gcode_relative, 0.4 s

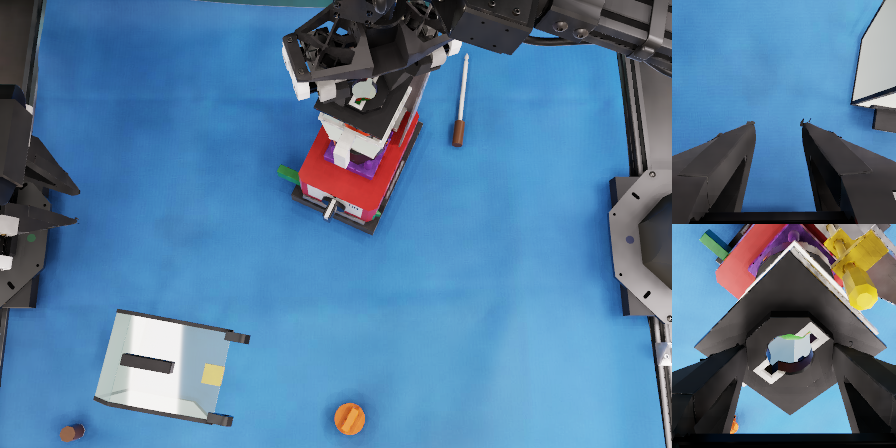R 109 -30 253, 0 2 -100, 33 -94 -2, 46. L -8 262 226, 0 -50 -87, -100 -2 1, 24. Camera -153 3 790, 22 -1 -97, 1 -100 1

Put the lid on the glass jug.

T1 G91 G1 X0.1 Y-0.5 Z-0.6 A0.0 B0.0 C0.0 S0.3
T2 G91 G1 X0.0 Y0.0 Z0.0 A0.0 B0.0 C0.0 S25.3
